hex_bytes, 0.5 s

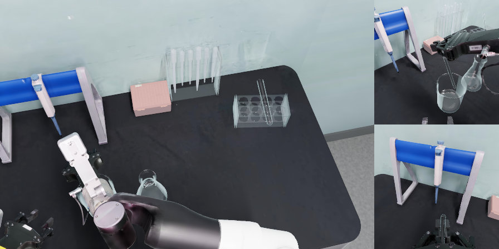R -257 864 399, -49 40 78, 85 1 53, 6. L -332 916 258, 37 55 75, 90 0 -44, 35. Camera 1103, 0 88 48, 100 0 0

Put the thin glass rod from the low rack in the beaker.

59B8068DF801803803FFF8008008008008008007BB
